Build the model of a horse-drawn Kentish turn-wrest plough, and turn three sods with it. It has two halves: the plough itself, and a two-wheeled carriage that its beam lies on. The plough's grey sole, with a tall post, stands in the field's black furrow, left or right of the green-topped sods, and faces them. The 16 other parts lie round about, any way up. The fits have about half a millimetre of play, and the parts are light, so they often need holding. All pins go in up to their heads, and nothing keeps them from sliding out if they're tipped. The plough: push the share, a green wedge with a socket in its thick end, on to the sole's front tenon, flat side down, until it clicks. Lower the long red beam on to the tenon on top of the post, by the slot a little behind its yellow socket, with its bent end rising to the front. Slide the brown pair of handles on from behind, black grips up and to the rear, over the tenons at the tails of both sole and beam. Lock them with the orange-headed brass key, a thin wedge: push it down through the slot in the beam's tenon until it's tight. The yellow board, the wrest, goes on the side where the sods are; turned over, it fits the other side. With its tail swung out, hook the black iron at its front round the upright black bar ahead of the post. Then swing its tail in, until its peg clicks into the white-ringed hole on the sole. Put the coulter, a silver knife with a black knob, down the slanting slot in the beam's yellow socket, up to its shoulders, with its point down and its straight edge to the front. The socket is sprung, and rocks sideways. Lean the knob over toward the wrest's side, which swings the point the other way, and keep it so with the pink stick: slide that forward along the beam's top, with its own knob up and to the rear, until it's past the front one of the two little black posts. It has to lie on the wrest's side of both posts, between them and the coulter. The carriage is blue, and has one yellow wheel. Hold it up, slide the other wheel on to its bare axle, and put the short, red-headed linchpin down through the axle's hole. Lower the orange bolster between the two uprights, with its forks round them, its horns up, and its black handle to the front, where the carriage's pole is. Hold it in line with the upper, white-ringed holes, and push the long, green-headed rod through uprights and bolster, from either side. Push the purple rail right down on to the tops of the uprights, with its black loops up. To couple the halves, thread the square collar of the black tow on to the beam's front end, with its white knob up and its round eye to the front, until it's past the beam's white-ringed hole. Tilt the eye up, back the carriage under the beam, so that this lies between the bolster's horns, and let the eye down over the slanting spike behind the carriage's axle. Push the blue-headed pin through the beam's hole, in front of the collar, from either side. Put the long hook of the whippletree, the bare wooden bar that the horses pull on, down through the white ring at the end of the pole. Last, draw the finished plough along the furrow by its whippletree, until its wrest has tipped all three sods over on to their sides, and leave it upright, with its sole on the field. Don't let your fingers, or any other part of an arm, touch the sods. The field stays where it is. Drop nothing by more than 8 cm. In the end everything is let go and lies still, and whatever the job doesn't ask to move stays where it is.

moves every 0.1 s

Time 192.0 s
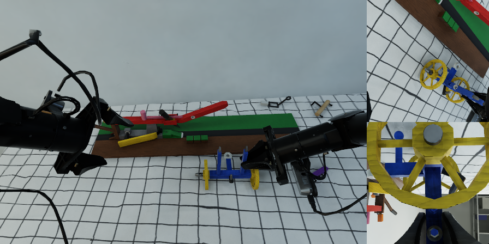C544 R531612333415553505497505400012 L464580326549573547562433541086

R496499494498499503490 L489476492532516529500
R497499493498499503490 L490477492532516529500
R497499493498499503490 L490476492532516529500
R497499493498498502490 L490475493532516529500
